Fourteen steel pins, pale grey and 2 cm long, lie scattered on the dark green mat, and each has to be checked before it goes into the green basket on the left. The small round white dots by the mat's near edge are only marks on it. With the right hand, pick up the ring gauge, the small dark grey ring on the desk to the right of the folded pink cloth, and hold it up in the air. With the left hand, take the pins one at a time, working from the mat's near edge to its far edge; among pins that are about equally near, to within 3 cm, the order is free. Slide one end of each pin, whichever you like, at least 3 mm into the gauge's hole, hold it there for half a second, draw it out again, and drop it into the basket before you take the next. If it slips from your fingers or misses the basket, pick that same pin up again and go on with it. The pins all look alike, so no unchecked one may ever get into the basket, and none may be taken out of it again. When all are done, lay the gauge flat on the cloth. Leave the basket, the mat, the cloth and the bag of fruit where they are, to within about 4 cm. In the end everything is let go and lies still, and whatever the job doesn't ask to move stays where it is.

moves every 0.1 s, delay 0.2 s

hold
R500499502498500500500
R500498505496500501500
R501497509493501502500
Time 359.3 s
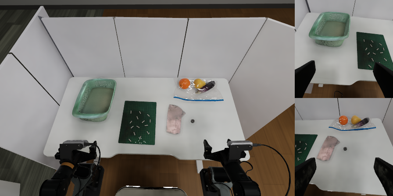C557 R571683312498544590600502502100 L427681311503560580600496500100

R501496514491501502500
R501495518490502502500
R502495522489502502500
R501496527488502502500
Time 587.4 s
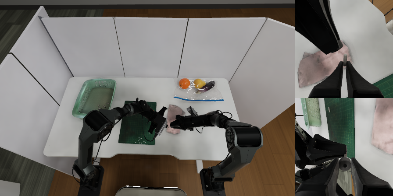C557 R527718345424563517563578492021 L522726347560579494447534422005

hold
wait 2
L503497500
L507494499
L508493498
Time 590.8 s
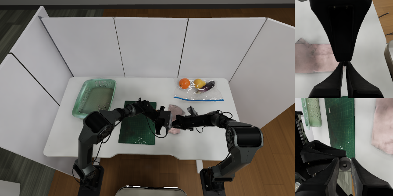C557 R527718345424563518562578492021 L526723345559581493480506402005

L497503500
L493506501
L481511504499498501500
L471515507499495502500
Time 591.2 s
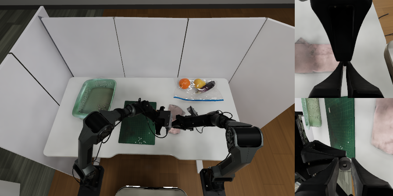C557 R527718345424563517562578492021 L525723345559581493481505402005

L462511510498490505500
L459505516498486506500
L457499519497483507500
L456498519497483508500
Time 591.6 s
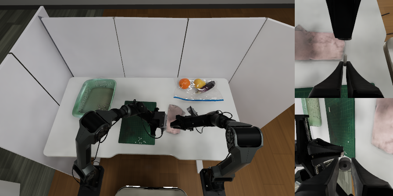C557 R527718345424563517562578492021 L517726346557582494487502401005

L455499518496483509500
L454499518496483509500
L454499517496483509500
L454499515495483509500
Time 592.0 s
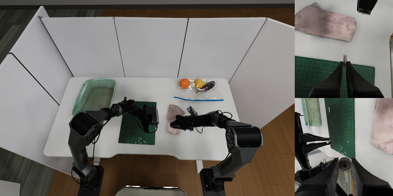C557 R527718345424563517563578492021 L504724351551586502507498400005

L454499514495483510500
L453500513495483510500
L453500514495483510500
L453500514494483509500
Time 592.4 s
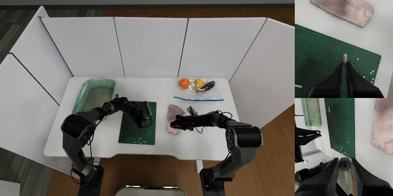C557 R527718345424563517563578492021 L490722357542590507527495404005

L453499514494483509500
L453498514495483509500
L454496516496483509500
L454495517496483509500
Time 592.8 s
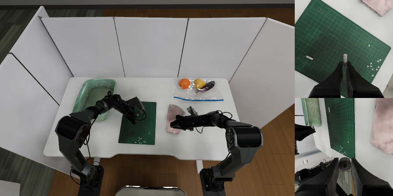C557 R527718345424563517563578492021 L476722361532594509546492412005

L454495518496483509500
L453495517496483509500
L453496517496483509500
L453497516495483509500
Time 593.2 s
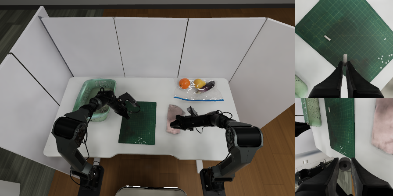C557 R527718345424563517563578492021 L462720365522597509563493423005

L452499516495483509500
L452501516495483510500
L452503515494483510500
L452504515494483510500
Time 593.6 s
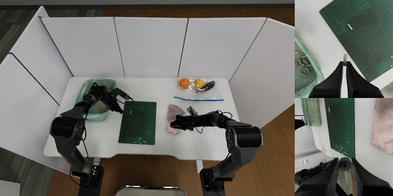C557 R527718345424563517563578492021 L447718371511599508579496439005

L451504514494483509500
L451504514494483509500
L451504514495488507500
L451504514496492506500
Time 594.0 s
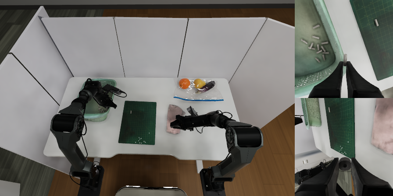C557 R527718345424563517563578492021 L433718376501600504590501456005

L458504512498497504500
L465504510498500503500
L477504506
L486504503
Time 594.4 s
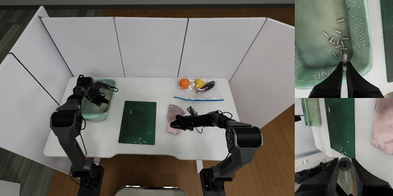C557 R527718345424563517563578492021 L422718380498600502593503464005

L498500501500501502516
L506495501501501502516
L516489501503501501510
L523484500503501501500
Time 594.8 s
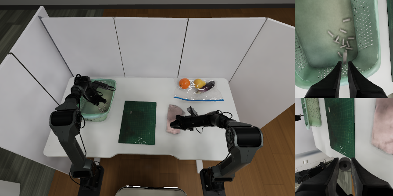C557 R527718345424563517563578492021 L419718381497600502593503463015

L529480500503501501500
L533478499503500502500
L522484500
L508490502
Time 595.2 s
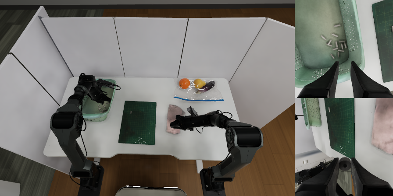C557 R527718345424563517563578492021 L430712380498600506593504462020

L498497502
L495499502
L495499503
L495499502
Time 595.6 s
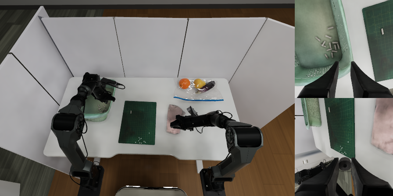C557 R527718345424563517563578492021 L433710380498600506593505463020

L497499502
L498499502
hold
hold
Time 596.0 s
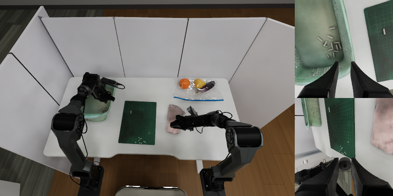C557 R527718345424563517563578492021 L432710381496600507593506463020

hold
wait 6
L502504501
L510510503499497499500
L522520505498493498500
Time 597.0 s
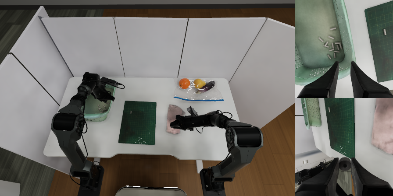C557 R527718345424563517563578492021 L432710381496600507593507463020

L535531507497490498500
L546539508497487497500
L553545507497485497500
L556548504497483498500
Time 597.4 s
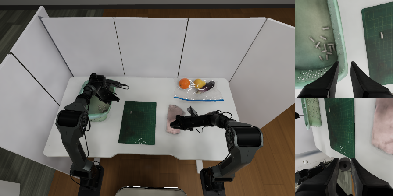C557 R527718345424563517563578492021 L439717381496600502595504470020

L556548500497483498500
L553546496497483499500
L547541493498485499500
L538533493499488499500
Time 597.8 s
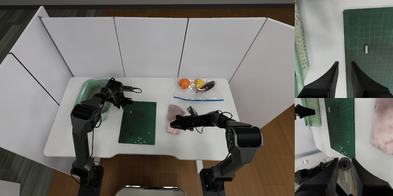C557 R527718345424563517563578492021 L457733381496600496599503487020

L526521495500492499500
L514510499501495499500
L507502502501497499500
L504500503
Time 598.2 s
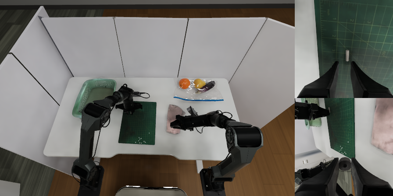C557 R527718345424563517563578492021 L467744378495600493600505498020

L504499502
L503500501
L503500500
L503500500
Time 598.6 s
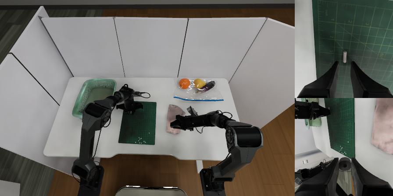C557 R527718345424563517563578492021 L468744378496600493600504500020

L502500500
hold
hold
hold
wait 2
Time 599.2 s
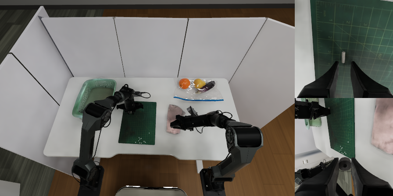C557 R527718345424563517563578492021 L469744379496600494600504500020

L499503500
L498506500
L497508501
L496509500
L496507499
L496504499
L496503499
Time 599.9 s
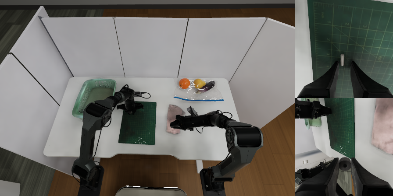C557 R527718345424563517563578492021 L469746379497600494600503500020

L496503499
L497503499
L498502499
hold
hold
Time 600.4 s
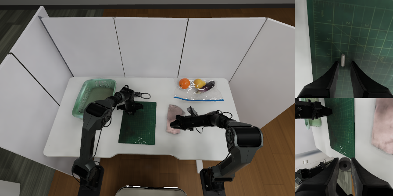C557 R527718345424563517563578492021 L469747379497600494600504501020

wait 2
L499501500500500500494
L499500500500500500494
L499500500500500500490
L500501500500500500491
L501500500500500500494
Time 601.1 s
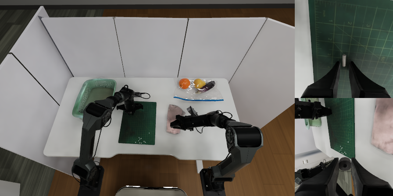C557 R527718345424563517563578492021 L468747379497600493600503501013

L503500500501501500495
L504500500
L504500500
L505490500502505499504
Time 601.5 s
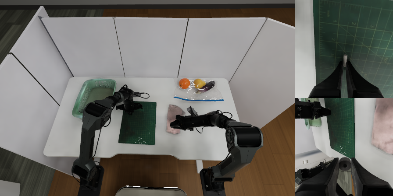C557 R527718345424563517563578492021 L467747379496600493600504502005

L505480499503509498500
L509475496505516496500
L513472496508521495500
L518478494509523494500
L521483492509524494500
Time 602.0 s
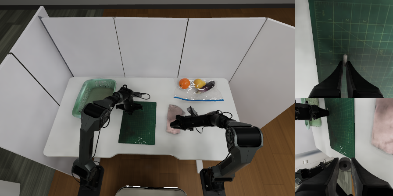C557 R527718345424563517563578492021 L469742377498600497599501488005

L522487490509523494500
L523488490509523494500
L523488490509523494500
L523488491509524494500
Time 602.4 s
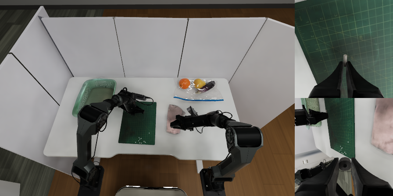C557 R527718345424563517563578492021 L474740374504600504594498465005

L523488491509524494500
L524489491509524494500
L524489490509523493500
L524488490509523493500
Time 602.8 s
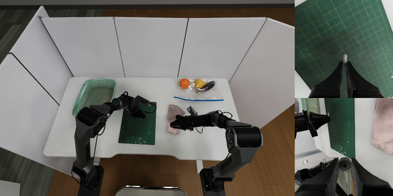C557 R527718345424563517563578492021 L481739369513599510579496438005

L523488490509523493500
L523488490509524493500
L524488490509524493500
L524488489510524494500
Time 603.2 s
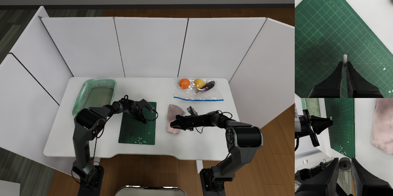C557 R527718345424563517563578492021 L486738366522597513562497422005

L524488489510523494500
L524488489509523493500
L523488489509524493500
L523488489509524493500
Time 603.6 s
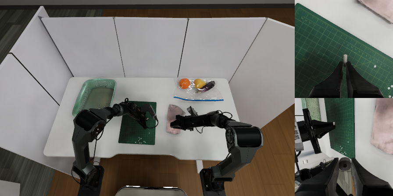C557 R527718345424563517563578492021 L493737361533593514536502407005

L524488488509524493500
L524488488509523493500
L524488487508524493500
L523489486508524494500
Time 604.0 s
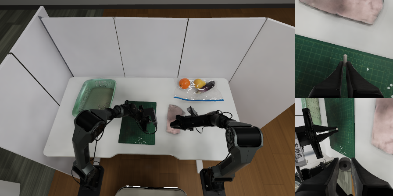C557 R527718345424563517563578492021 L500735357543590513510509401005

L524490485507524494500
L525491484507524493500
L526490485506525493500
L526488487507525493500
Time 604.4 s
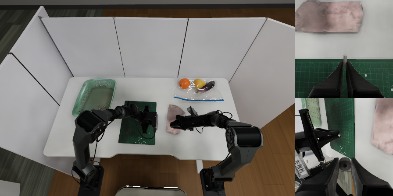C557 R527718345424563517563578492021 L505734354550586509486519403005

L527486488507525493500
L526485488507525493500
L525484489506524493500
L523483491505522493500
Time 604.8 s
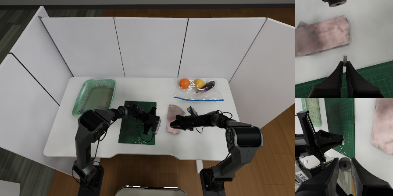C557 R527718345424563517563578492021 L511733351555583503464528411005

L522483492502515495500
L521482493500508497500
L518484494499504498500
L514486495
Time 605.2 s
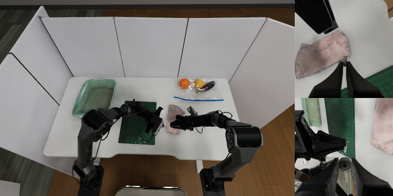C557 R527718345424563517563578492021 L518729349560580496448535422005

L509490496
L506492496
L504494496
L504494497
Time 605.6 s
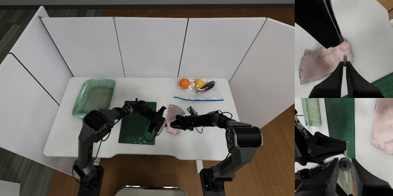C557 R527718345424563517563578492021 L521727349560580496448535422005

L504494497
L504494497
L503494497
L502496498
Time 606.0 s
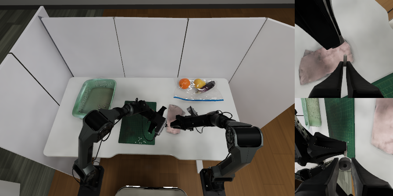C557 R527718345424563517563578492021 L521726348560580495448535422005

L501498499
hold
hold
hold
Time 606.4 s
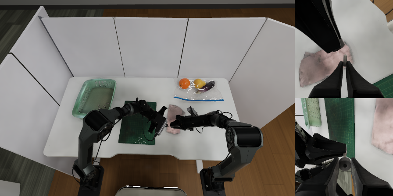C557 R527718345424563517563578492021 L522726348560579494447534422005

L504496500
L508493499
L509492498
L508494498
L505496499
L504496500
